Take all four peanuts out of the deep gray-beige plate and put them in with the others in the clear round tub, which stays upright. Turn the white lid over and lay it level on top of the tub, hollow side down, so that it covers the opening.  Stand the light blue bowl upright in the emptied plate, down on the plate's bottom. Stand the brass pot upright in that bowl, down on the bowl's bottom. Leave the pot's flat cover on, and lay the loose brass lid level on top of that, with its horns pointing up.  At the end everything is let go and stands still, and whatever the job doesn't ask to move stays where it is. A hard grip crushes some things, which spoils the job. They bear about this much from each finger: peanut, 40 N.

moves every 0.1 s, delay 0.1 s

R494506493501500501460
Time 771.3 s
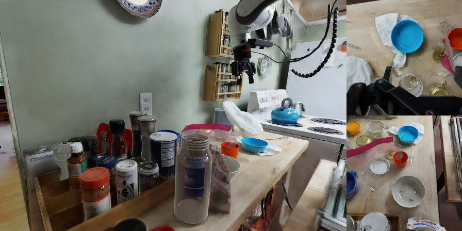C511 R584503448516598485417505444087e649415368

R489512486502499501460
R481520477503499502460
R476526470505499503460
R475527466505500504460
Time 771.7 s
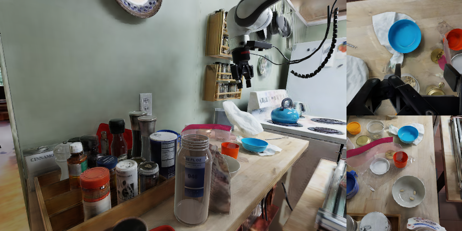C511 R580508444516598487418506442053e649415367

R475527464505500505467
R477526464505501505477
R478525465505501505487
R478525465506501505500
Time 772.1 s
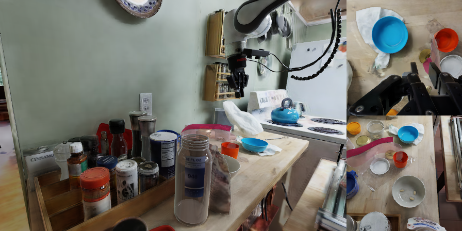C511 R572517435514599492420506441020e649415365

R477525465506501505500
R478524465505501505500
R477525465505501506500
R477525466505501506500
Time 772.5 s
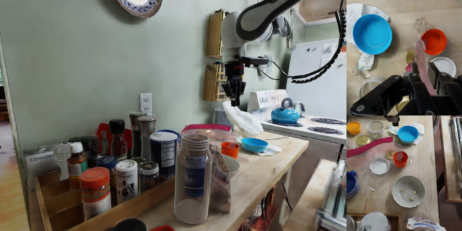C511 R564525425510599497420506440020e649415363

R478525467505501505500
R478525466505501505500
R476526466504501505500
R476527468504501505500
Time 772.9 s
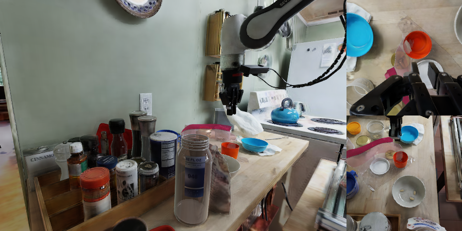C511 R557532416506600502421506439020e648416362

R475528468504501504500
R475529469504501504500
R475528470504500504500
R475529471505500504500
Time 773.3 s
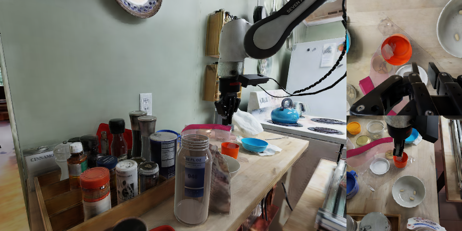C511 R550540406502600505421505439020e644416363

R474529471505500504500
R475529471505500503500
R475530472505500503500
R477528475504500503500
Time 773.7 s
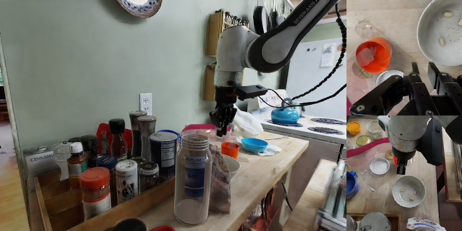C511 R543548397499599510422506438020e638417366

R479526478503500503500
R481522482502500503500
R484515487502501502500
R486513491
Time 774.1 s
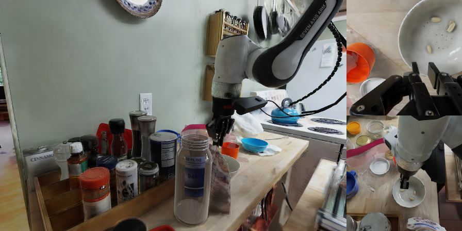C511 R539556391497599513423506437020e632418369

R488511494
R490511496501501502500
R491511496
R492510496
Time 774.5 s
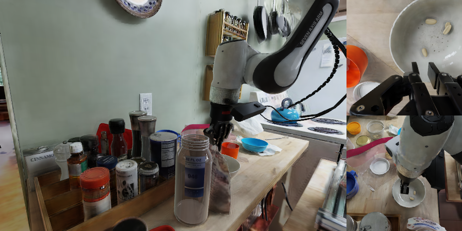C511 R537559389496599514423506437020e628419371

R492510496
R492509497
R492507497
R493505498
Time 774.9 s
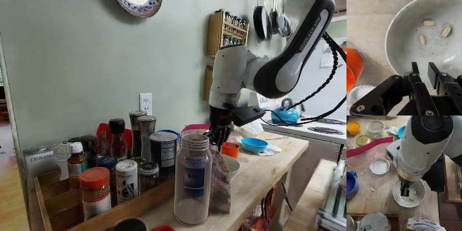C511 R536562389496599514423506437020e626420373

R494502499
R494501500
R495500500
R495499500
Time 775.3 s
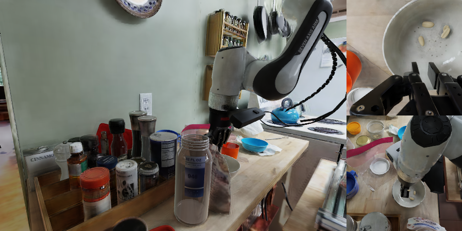C511 R536562388496599514422506437020e625420373

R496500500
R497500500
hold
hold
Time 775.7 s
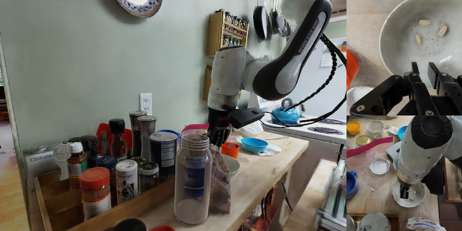C511 R535562388495599514422505438020e625420374

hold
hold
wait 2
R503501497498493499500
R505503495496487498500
